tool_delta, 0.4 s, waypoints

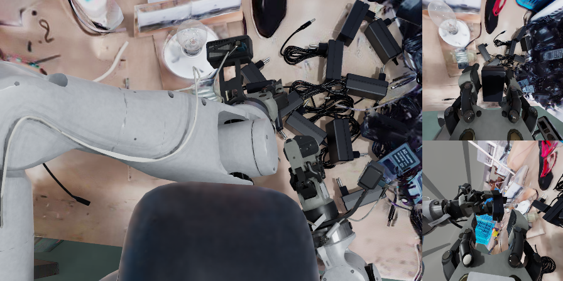R 138 1044 178, -34 -14 93, 31 92 25, 69. L 85 1047 269, 20 81 56, 95 -30 10, 53. Camera 1280, 0 99 17, 100 0 0

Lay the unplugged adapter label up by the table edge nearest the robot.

R484485522487460533501 L428376558532476512459
